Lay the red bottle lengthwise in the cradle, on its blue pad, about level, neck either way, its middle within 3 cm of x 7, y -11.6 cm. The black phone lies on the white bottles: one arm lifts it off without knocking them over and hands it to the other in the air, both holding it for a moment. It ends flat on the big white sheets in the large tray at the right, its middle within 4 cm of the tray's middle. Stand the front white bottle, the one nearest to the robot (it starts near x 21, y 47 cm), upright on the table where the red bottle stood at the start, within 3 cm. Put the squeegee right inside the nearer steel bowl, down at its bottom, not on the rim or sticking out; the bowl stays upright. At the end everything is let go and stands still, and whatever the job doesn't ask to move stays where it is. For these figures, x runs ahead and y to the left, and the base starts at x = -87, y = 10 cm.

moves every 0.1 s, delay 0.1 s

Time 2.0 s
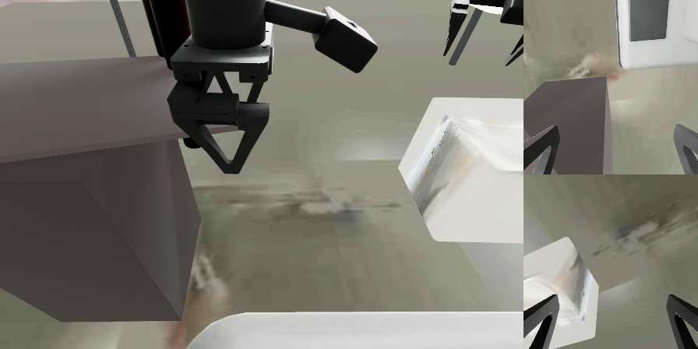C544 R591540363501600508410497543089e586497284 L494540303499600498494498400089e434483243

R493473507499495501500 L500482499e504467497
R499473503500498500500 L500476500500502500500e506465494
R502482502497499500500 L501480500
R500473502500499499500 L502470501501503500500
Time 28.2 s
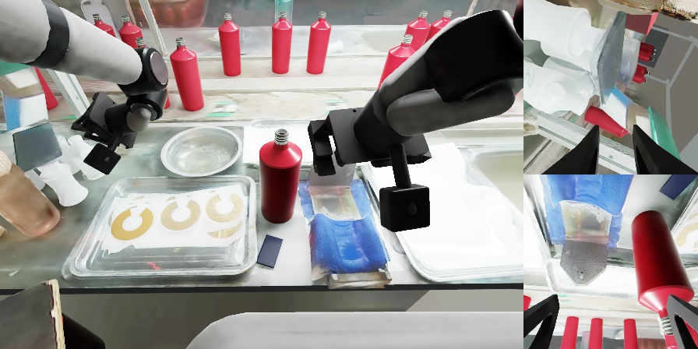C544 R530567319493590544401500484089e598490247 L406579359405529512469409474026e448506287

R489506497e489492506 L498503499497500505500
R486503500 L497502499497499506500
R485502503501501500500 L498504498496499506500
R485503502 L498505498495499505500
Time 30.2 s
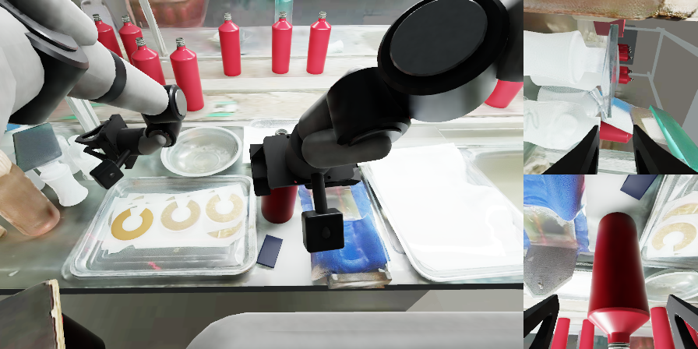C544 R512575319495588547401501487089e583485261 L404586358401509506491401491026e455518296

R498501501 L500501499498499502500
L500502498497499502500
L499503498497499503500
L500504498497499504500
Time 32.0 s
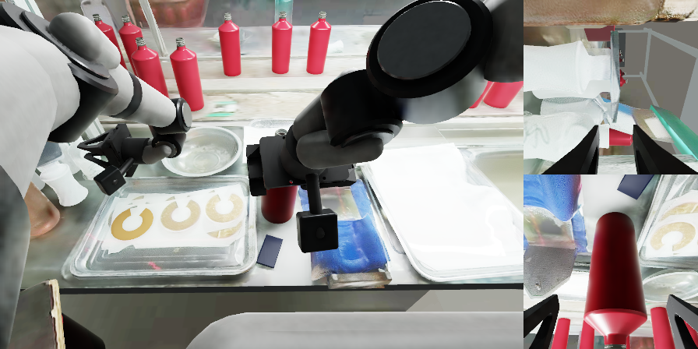C544 R511576320495588547401501489089e581484261 L403589357400500503500400499026e457524299

R499507505507499500500 L484499500
R496509503508498501500 L485500500
R496511505510498501500 L484500499
R496512505510498501500 L484500499
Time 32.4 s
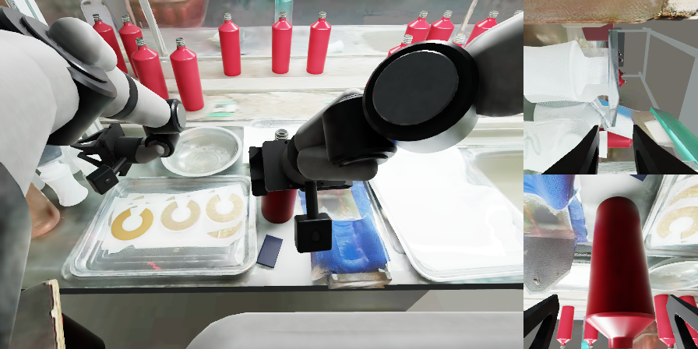C544 R512579324494582557400500490089e579484263 L399589357400500503500400498026e456525299

R495508502507498501500 L489500500
R495509502507498501500e485499509 L489500499
R495510504509498501500e482500513 L488501500
R495513504510498500500 L485501499
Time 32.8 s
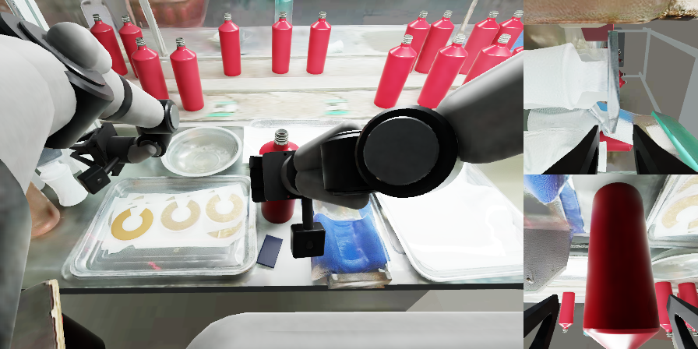C544 R511583327493574567400499490089e574485267 L395589357400500504500400498026e455526299

R494508502507498501500 L487500499
R496511501506498500500 L488500499
R496509506508499501500 L487500500
R495512506508499501500 L485500499
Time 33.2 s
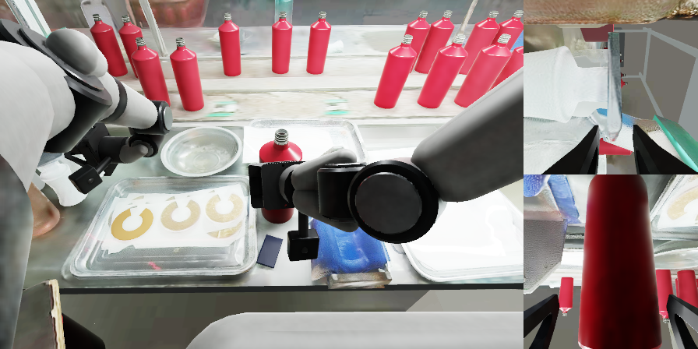C544 R510586330491565575401499489089e568486273 L391589358400500504500400498026e454527298

R496507505506499500500 L489500499
R496507505505499500500 L494500499e492500498
R496507509507499500500 L498501499e493499498
R498509511507500500500 L497500498
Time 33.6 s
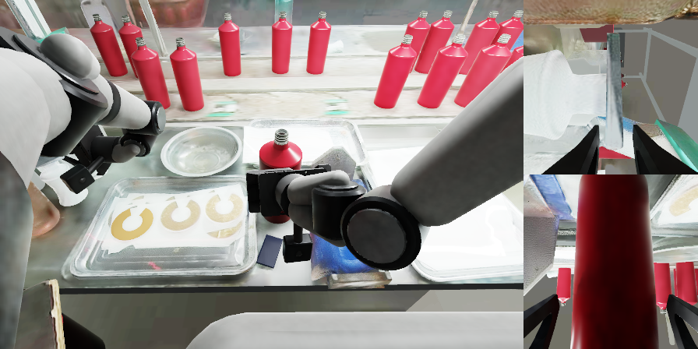C544 R509589333490557581401499489089e562490279 L387589358400500503500400498026e453528298

R496508509506499500500e493515518
R495506511506499501500e496515516
R498507511505500501500
R498504505
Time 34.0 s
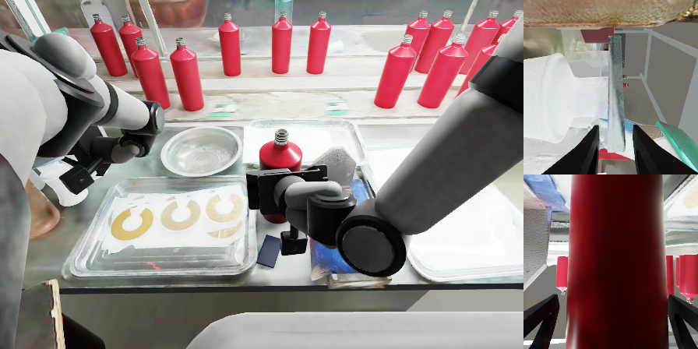C544 R509592338490549587401500489089e558495285 L387589357400500503500400498026e452528298

R497502499
R498500499500499500460 L499499499499500500474
R499499499500499500460 L500499500499500500474
R500499500500500500460 L500499500500500500488
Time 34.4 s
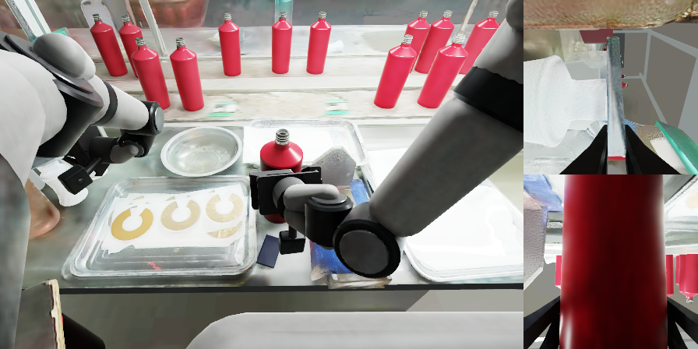C544 R508593339490548587401500488075e556497287 L387589357400500503500400499011e452528298

R500499500500500500460 L500498501500500500492
R499500499500500500460 L500497501500500500492
R499499499500500500460 L501498501500500500492
R500489499 L501491501
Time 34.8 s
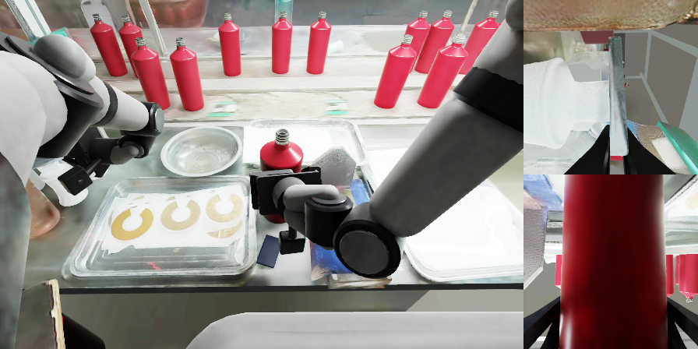C544 R508593339490548587401500488074e557497287 L387590357400500503500400500009e452528298

R500479498 L501484500
R500467498 L500477501
R498456502e525475471 L498474501
R498465504e521483478 L498483500
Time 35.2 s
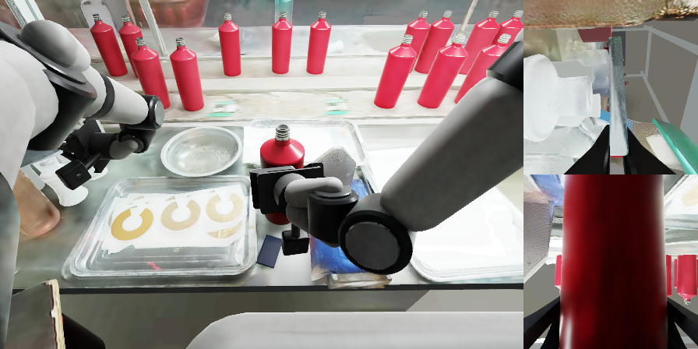C544 R508588336490551586401502487074e560492282 L388585357400500504500400501009e452525297

R501479504 L498491499
R500488502 L500498499
R497487502 L499498499
R496486502 L499497499
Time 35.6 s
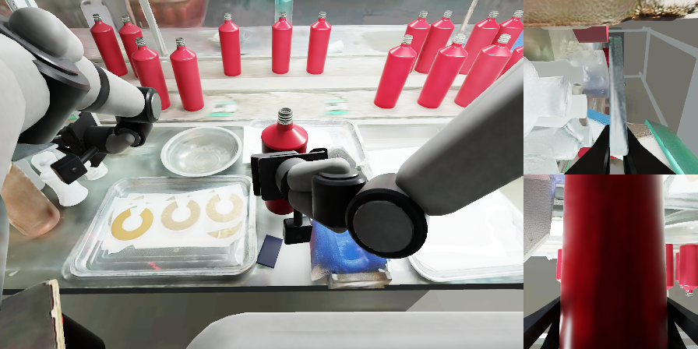C544 R509582337490550586401501488074e565489277 L387583358400500504500400500009e452523297

R497487501 L499497499
R498488501 L499497499
R498488501e510498495 L499497499
R498487501e510498495 L499497500
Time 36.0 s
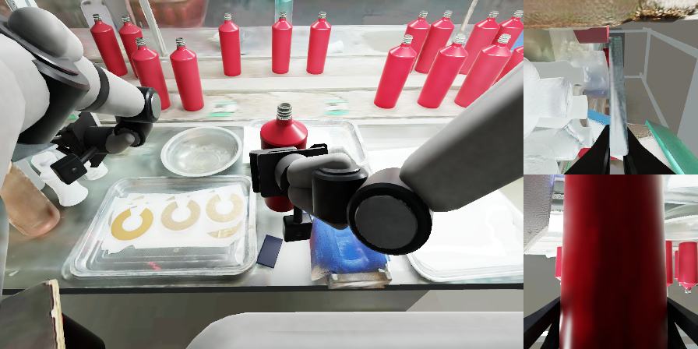C544 R509580337490550586401502488074e566488276 L387583357400500503500400500009e452523297

R497488501 L499498500
R497488502
R496489502
R497490502
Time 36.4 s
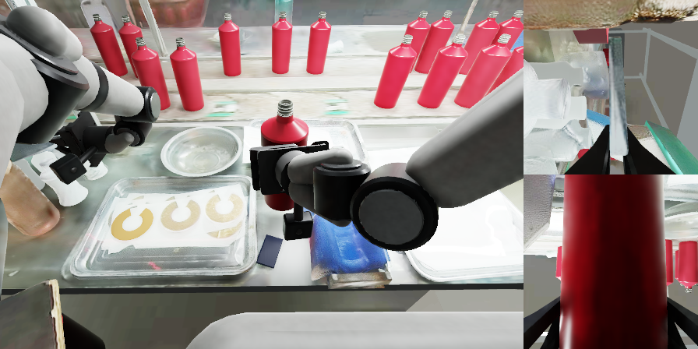C544 R509578337490550586401501488074e569488275 L387582357400500503500400500009e452523297

R497492501
R497492501
R497492502
R497492502
R498494501
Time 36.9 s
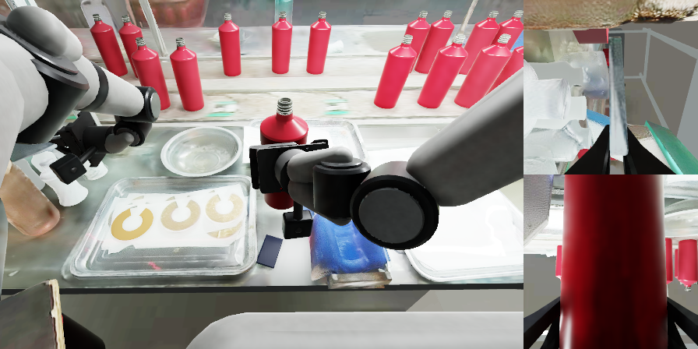C544 R509577337490549586401501488074e569488275 L387582357400500503500400500009e452523297

R500496501
R500497501
R500497501
hold
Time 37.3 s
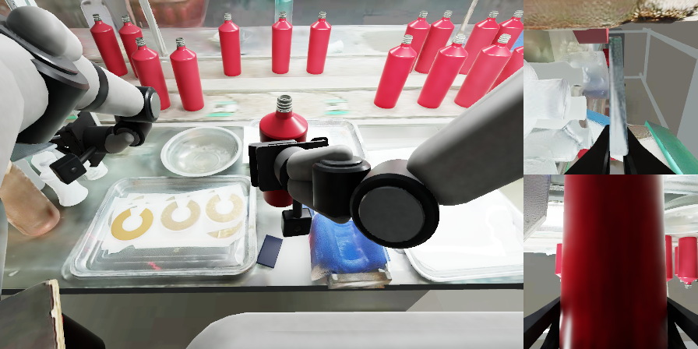C544 R508576337490549587401501488074e569488274 L387582357400500503500400500009e452523297

hold
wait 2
R502499499497500500490 L506497503
R505498498494500500490 L511496505
R507498498493501499490 L513494507
